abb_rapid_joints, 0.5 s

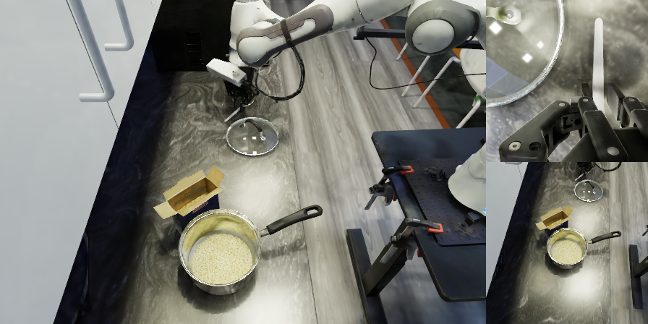R joints -22 49 -8 -75 16 125 95, 671 -333 17, 8 11 -99, 73 -69 -2, 23. Camera 697 523 739, -3 -65 -76, -100 5 0
MoveAbsJ [-22.4,49.1,-8.5,-75.3,16.0,125.2,95.4], vmax, fine, tool0;
g_MoveTo 23.0;

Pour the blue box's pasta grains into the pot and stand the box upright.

MoveAbsJ [-21.3,37.4,-5.8,-87.2,20.5,128.1,96.2], vmax, fine, tool0;
g_MoveTo 22.4;
